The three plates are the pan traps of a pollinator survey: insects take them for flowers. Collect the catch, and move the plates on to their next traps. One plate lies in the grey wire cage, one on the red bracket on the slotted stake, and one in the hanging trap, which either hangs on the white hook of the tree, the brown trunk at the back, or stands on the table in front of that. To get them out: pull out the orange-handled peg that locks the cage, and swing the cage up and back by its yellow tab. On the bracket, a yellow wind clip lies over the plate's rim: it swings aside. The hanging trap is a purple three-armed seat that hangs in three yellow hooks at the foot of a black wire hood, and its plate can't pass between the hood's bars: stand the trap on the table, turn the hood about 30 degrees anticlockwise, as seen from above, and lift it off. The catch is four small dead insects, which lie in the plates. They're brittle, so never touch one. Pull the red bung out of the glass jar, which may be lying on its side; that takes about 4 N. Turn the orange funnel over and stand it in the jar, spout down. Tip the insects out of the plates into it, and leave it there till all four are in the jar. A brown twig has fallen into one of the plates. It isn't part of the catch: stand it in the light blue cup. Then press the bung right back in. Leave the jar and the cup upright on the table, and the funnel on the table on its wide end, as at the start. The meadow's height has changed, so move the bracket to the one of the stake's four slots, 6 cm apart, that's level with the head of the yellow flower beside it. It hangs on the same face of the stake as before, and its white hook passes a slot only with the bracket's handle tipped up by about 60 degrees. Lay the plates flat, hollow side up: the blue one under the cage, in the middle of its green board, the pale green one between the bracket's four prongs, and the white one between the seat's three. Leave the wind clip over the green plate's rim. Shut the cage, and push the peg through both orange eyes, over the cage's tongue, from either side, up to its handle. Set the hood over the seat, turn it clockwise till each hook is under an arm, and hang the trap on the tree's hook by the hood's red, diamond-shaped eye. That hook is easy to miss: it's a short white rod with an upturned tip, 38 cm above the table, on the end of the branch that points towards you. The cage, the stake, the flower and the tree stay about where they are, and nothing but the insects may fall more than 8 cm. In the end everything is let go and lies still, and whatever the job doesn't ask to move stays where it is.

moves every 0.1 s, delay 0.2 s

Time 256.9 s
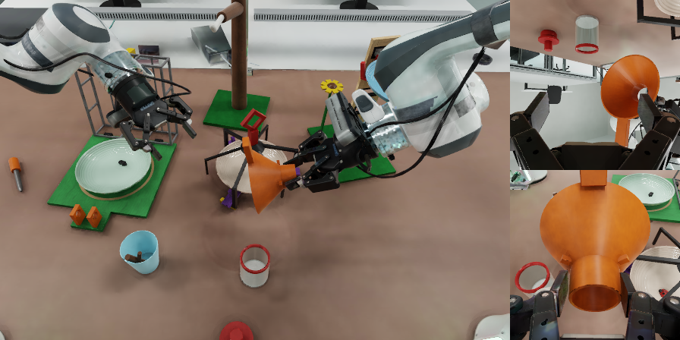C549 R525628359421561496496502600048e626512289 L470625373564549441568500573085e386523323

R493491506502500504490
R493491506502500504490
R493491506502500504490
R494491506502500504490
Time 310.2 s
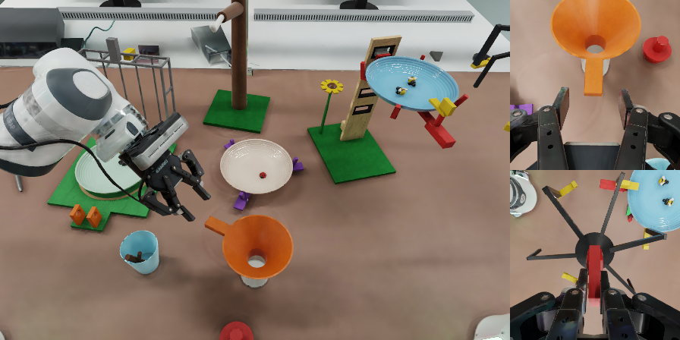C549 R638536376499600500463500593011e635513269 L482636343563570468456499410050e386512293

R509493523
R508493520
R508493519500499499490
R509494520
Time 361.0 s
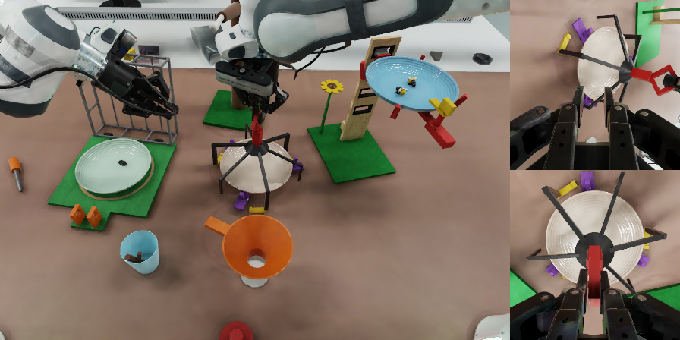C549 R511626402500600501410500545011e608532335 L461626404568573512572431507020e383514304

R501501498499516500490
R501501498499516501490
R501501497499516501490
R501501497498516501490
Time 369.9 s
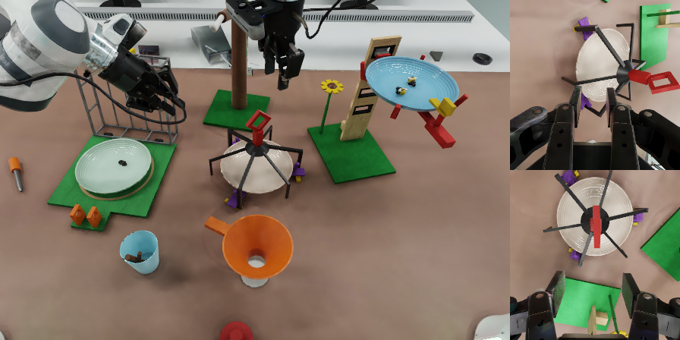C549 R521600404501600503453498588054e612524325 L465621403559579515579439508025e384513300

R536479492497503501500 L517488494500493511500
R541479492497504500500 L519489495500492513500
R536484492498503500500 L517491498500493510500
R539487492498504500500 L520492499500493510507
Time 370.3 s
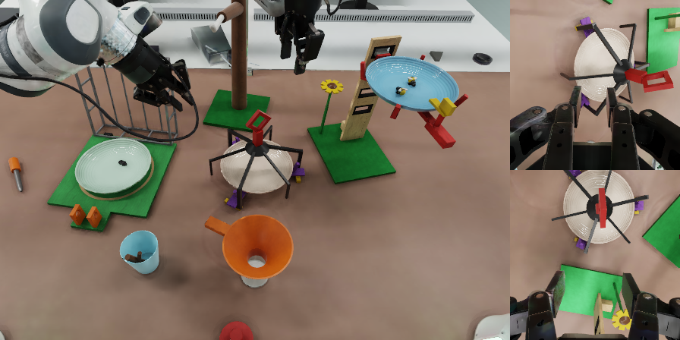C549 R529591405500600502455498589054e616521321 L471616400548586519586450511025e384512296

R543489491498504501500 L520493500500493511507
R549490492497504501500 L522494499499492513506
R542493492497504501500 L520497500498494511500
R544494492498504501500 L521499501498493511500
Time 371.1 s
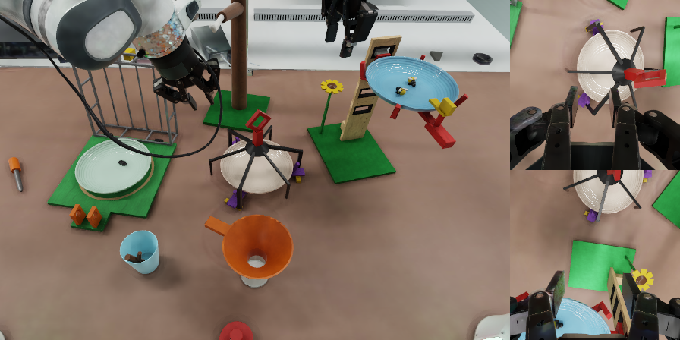C549 R551583406501600502462499592054e624515310 L482610394524593527594471520032e387513295

R544500491498505502500 L523507508503492512507
R549501492498505502500 L524507507505491513507
R540501492498504502500 L521507506503492510500
R541502492499504502500 L520506507505492509500
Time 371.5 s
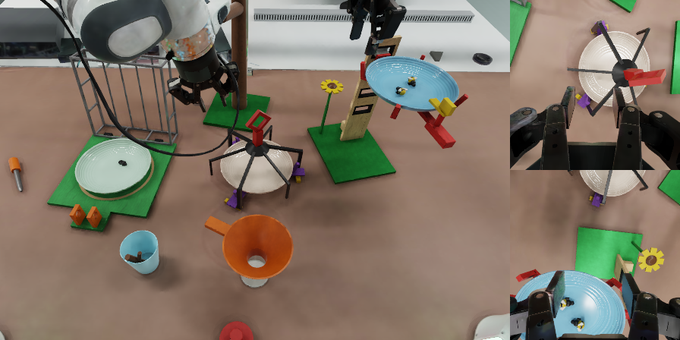C549 R563581407502600502465499594054e626513304 L487610392511594531595481524039e391514299

R542503492499505502500 L518507510508492509500
R546504492499505503500 L517507510510491510500
R538504493499504503500 L516507509508492508500
R539504493499504503500 L517507508508493507504
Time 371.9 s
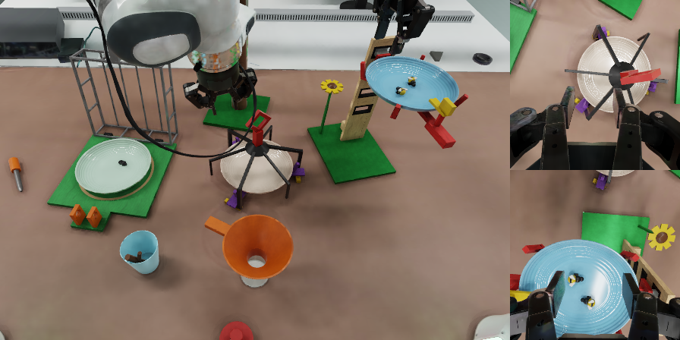C549 R576581407503600501469500595054e629512299 L493610390501592538595487527039e395516302

R539505494500505503500 L516508510510492508500
R543507494500505503500 L516508511512492509500
R535506495500504504500 L514508510510492507500
R536507495500504504500 L516510510510492507500
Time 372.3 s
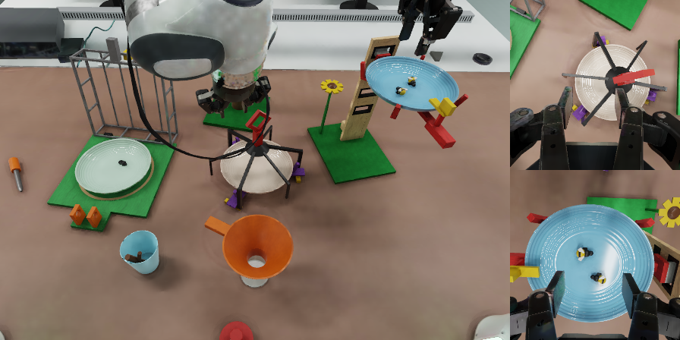C549 R589582407504600500473501596054e630511296 L497611389493588547595491530043e399518304

R538508496501505504500 L516510511511492507500
R542510496501505504500 L517511512513491508500
R534509496501504504500 L515511512511492507500
R535511496501504504500 L516513512511492507506
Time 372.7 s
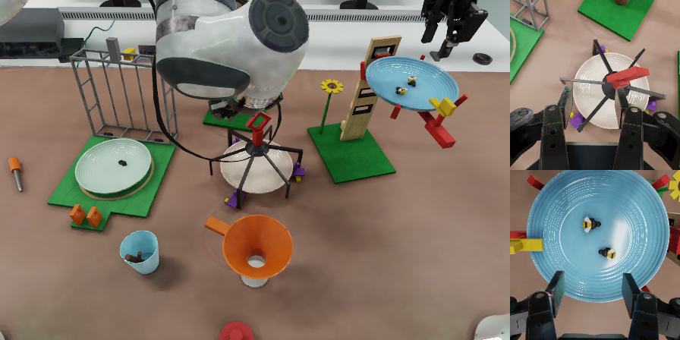C549 R601583408503600499477501597054e632511293 L502612387486582556594494533043e405520306

R536513496501504503500 L516513513513492507505
R540516496501505503500 L517514513514491508505
R533513496501504503500 L515513512512492507500
R534516497501504503500 L516517511512492507500
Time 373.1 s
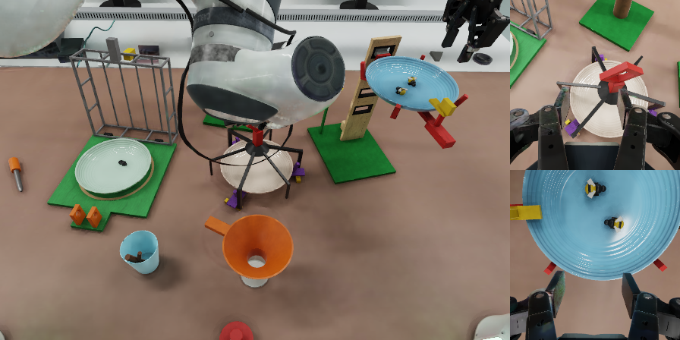C549 R613586408503600499480501598054e633511291 L506614386478574564593496536049e412525307

R535519497502504503500 L517520512514492508500
R539522497502504502500 L518523512516491508500
R530518496502503502500 L515520511513492506500
R526516496501503502500 L518529510514492507505
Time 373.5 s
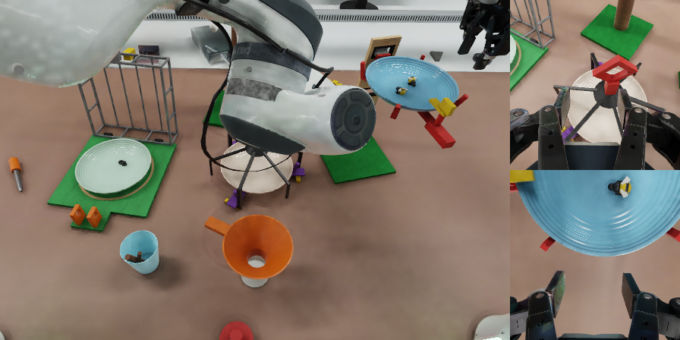C549 R623590409502600499484501599054e634511290 L510617385471564571592499539048e421531308

R522513496502503501500 L518534511516491509505
R518511496502502501500 L517533512516491508505
R513508497 L513536516515492507500
R508505496 L508533521513493506500
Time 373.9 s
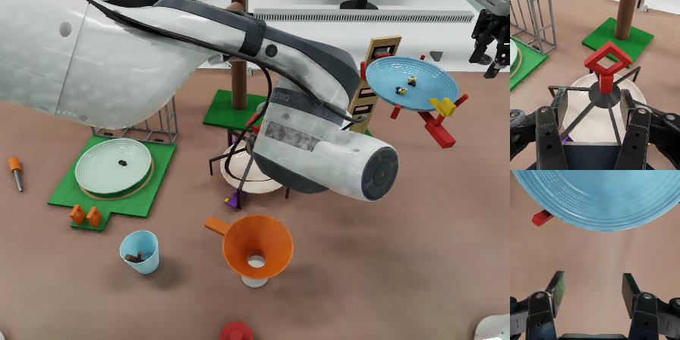C549 R631595409501600499487501599054e635511290 L514623384463553576590501543053e431540308

R505502496 L502528526511493505500
R503501497 L499522526510494504500
R503501497 L499515523508494503500
R503501497 L497510520507495502500
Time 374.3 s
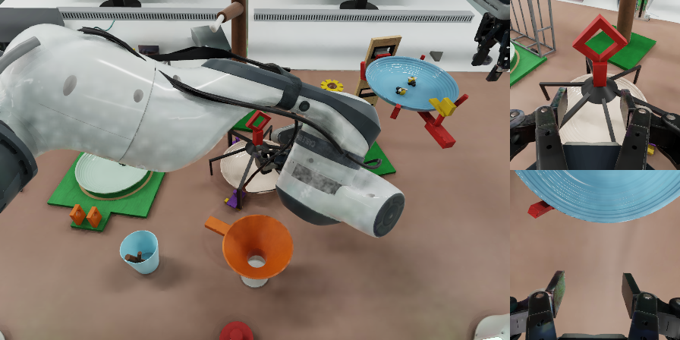C549 R633596409501600499488501599054e635511290 L517633386458543580589502546054e440551308

R503501497 L496507518506496501500
R503501497 L494506517505497501500
R503501496 L493506518505497501500
R503501497 L493507518505497501500
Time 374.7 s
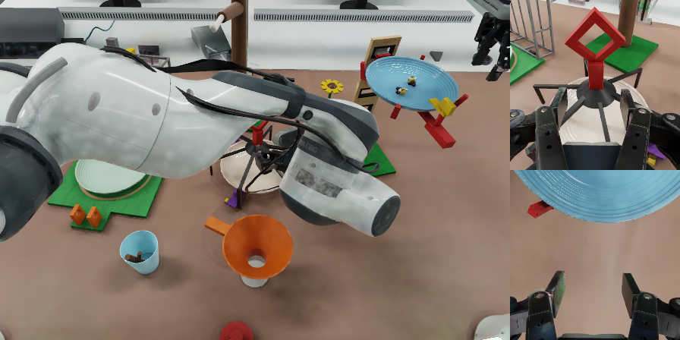C549 R633596409501600500488500599054e635511290 L517635389456541580588502548054e442556309

R502501498 L492509519504497501500
L493509517504497500500
L495510516504498500500
L496509514504498500500
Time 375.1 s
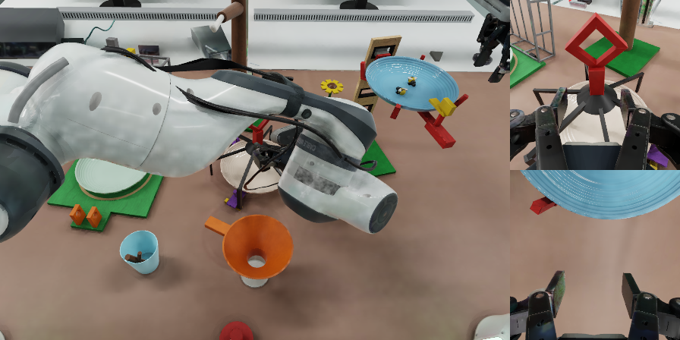C549 R634596408501600501488500599054e635511288 L516635391455540580587502548054e442556309

L497509513503498500500
L497509512503498500500
L497509512503498500500
L497509512503498500500
L497509512503498500500
L497509512503498500500
L497508511503499501500
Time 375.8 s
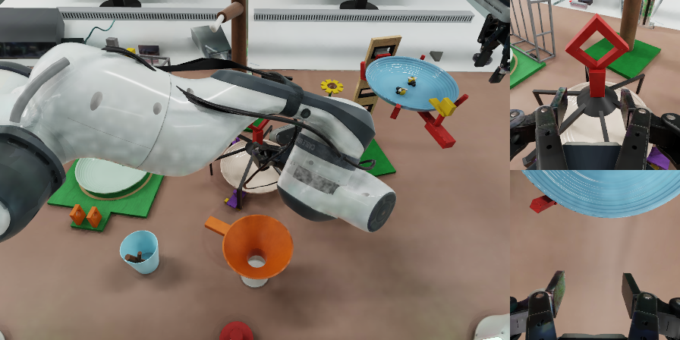C549 R634596408501600501488499599054e635511288 L515635392455540580587501549054e442556309

L499506508
L501503504
L502499502
L502497501
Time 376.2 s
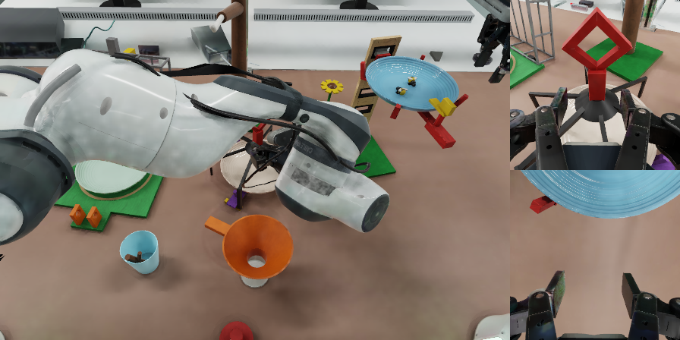C549 R634596408500600501488499599054e635511288 L514638395454538580587501549054e443558310

L501497500
L501497500
L500498500
hold
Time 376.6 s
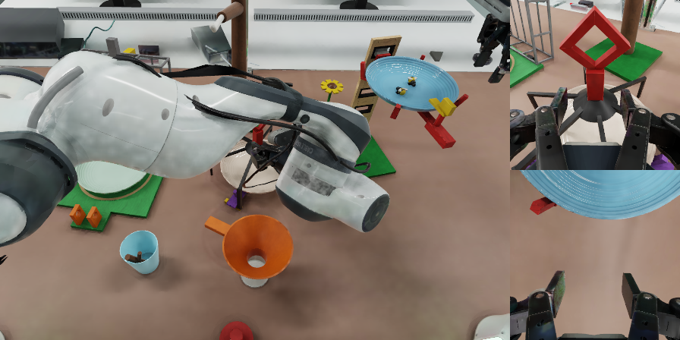C549 R634596408500600501488499599054e635511288 L514638395454538580587501550054e443558310

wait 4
L498500504
L495503508
L493505512
L491508515
L493507512
L495508512
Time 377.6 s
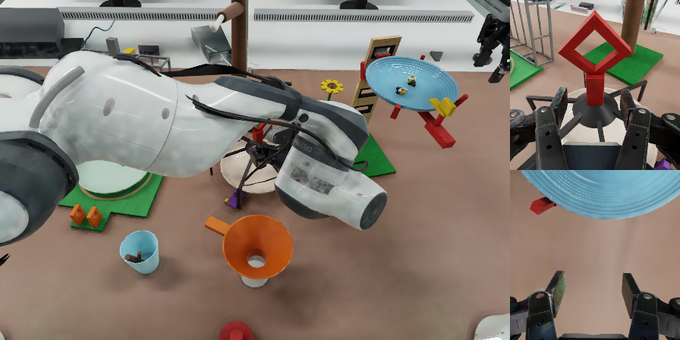C549 R634596408500600501488499599054e635511288 L513638397453536581587501550054e443559311

L495507510
L496507509
L496506507
L496506507
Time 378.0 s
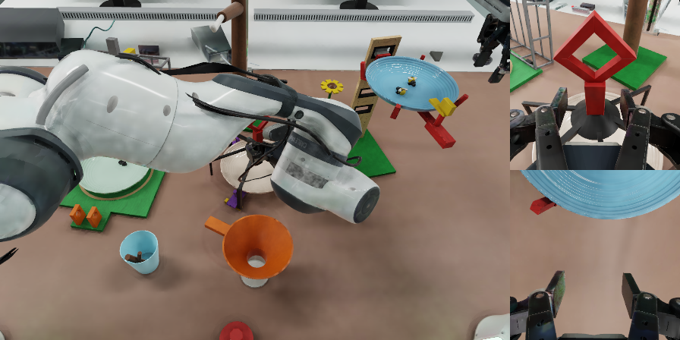C549 R634596408500600501488499599054e635511288 L511639400453536580586501551054e442559313

L496507507
L495507508
L495507507
L496506504
